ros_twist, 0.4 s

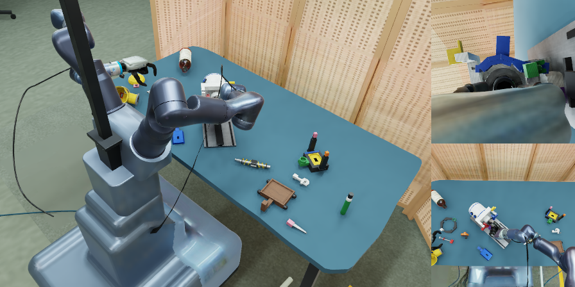R 461 74 93, 83 56 -4, -13 11 -99, 43, tips -12 88 125, -27 122 149, -30 77 98, -43 78 81, -58 81 72. L 339 373 128, 37 -45 -82, 93 13 35, 59, tips -2 83 129, 14 129 150, 17 78 90, 32 83 76, 51 85 69. Camera -399 -758 994, 52 50 -69, 70 -71 1

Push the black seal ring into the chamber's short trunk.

right_twist: {linear: {x: -0.016, y: -0.022, z: -0.001}, angular: {x: 0.00, y: 0.00, z: 0.01}}
right_gripper: {position: 0.051}
right_thumb: {thumb_x: -0.001, thumb_y: -0.002, thumb_z: 0.002}
right_index: {index_x: 0.000, index_y: 0.004, index_z: 0.001}
right_middle: {middle_x: 0.000, middle_y: 0.000, middle_z: 0.000}
right_ring: {ring_x: 0.000, ring_y: 0.000, ring_z: 0.000}
right_little: {little_x: 0.000, little_y: 0.000, little_z: 0.000}
left_twist: {linear: {x: 0.000, y: 0.000, z: 0.000}, angular: {x: 0.00, y: 0.00, z: 0.00}}
left_gripper: {position: 0.060}
left_thumb: {thumb_x: 0.000, thumb_y: 0.000, thumb_z: 0.000}
left_index: {index_x: 0.000, index_y: 0.000, index_z: 0.000}
left_middle: {middle_x: 0.000, middle_y: 0.000, middle_z: 0.000}
left_ring: {ring_x: 0.000, ring_y: 0.000, ring_z: 0.000}
left_little: {little_x: 0.000, little_y: 0.000, little_z: 0.000}
